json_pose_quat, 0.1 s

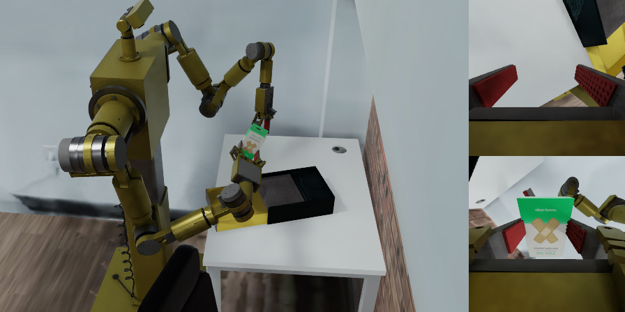R 382 20 271, -4 100 0, -87 -3 50, 58. L 414 323 136, -2 -30 -95, -34 -90 29, 83. Camera 492 -1562 1324, -8 82 -56, 99 10 0
{"right": {"position": [0.382, 0.020, 0.271], "rotation": [0.344, -0.366, 0.604, 0.619], "gripper": 0.058}, "left": {"position": [0.414, 0.323, 0.136], "rotation": [0.151, 0.973, -0.172, 0.017], "gripper": 0.083}}

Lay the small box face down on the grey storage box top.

{"right": {"rotation": [0.345, -0.366, 0.604, 0.618], "gripper": 0.055}, "left": {"position": [0.404, 0.228, 0.138], "rotation": [0.291, 0.912, -0.281, 0.064]}}
